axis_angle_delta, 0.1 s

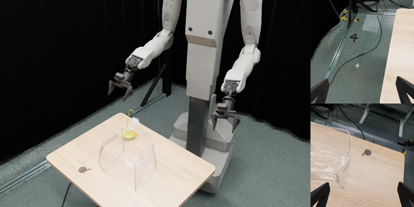R 601 -298 359, 80 -9 -60, 0 -99 16, 89. L 593 300 331, 76 11 -64, 0 -99 -17, 89. Base. Camera 1811 517 1300, -74 -36 -56, -43 90 0

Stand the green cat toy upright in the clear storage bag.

right position: 0.0 0.0 0.0; rotation: 0.00 0.99 -0.10 0.1
left gripper: 8.9
base: 1.1 0.0 0.5
